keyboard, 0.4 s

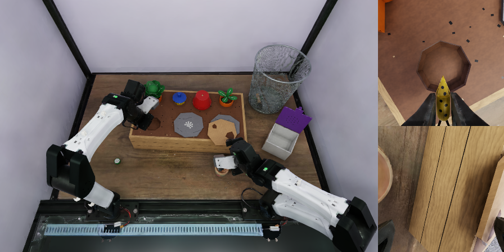R 172 839 394, -22 70 68, -21 -72 66, 92. L -177 776 499, 20 93 31, 84 0 -54, 13. Camera 938, 0 85 53, 100 0 0

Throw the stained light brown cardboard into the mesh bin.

R> a13 r10 w9 i13 e8 j2 x1 L> x2
